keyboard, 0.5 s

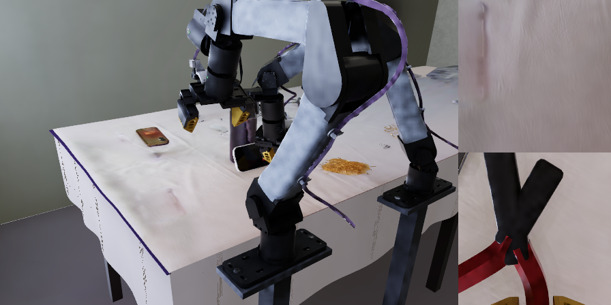R 129 397 921, 14 96 22, 88 -2 -48, 11. L -33 242 761, -16 92 37, 91 -1 41, 92. Camera 448, 0 38 93, 100 0 0

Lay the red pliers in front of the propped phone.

R> a7 f22 w7 x11
